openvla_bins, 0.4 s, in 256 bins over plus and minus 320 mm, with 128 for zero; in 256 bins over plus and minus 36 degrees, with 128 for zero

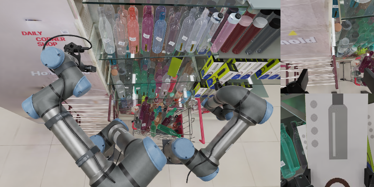R 638 -113 1126, -2 -93 37, 97 7 24, 73. L -308 -130 805, 0 -2 100, 100 4 0, 88. Camera 1081, 1 -46 -89

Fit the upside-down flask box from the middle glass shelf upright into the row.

141 128 130 133 165 121 146 128 128 128 128 128 128 255
